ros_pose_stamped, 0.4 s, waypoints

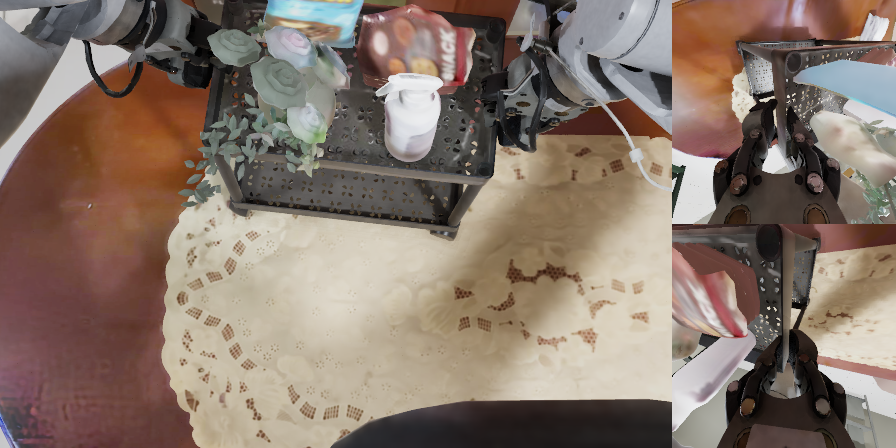R 476 -96 282, 2 32 -95, -8 -94 -32, 8. L 530 179 281, 5 -47 -88, -9 -88 46, 11. Camera 189 54 1094, 21 1 -98, 2 -100 0
right_pose: {position: {x: 0.4762, y: -0.0964, z: 0.2819}, orientation: {x: -0.986, y: 0.039, z: -0.004, w: 0.162}}
right_gripper: {position: 0.0078}
left_pose: {position: {x: 0.5298, y: 0.1793, z: 0.2806}, orientation: {x: 0.970, y: -0.039, z: 0.033, w: 0.239}}
left_gripper: {position: 0.0110}

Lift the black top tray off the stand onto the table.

right_pose: {position: {x: 0.4765, y: -0.0973, z: 0.3074}, orientation: {x: -0.986, y: 0.040, z: -0.006, w: 0.162}}
right_gripper: {position: 0.0000}
left_pose: {position: {x: 0.5314, y: 0.1801, z: 0.3067}, orientation: {x: 0.970, y: -0.038, z: 0.035, w: 0.238}}
left_gripper: {position: 0.0000}
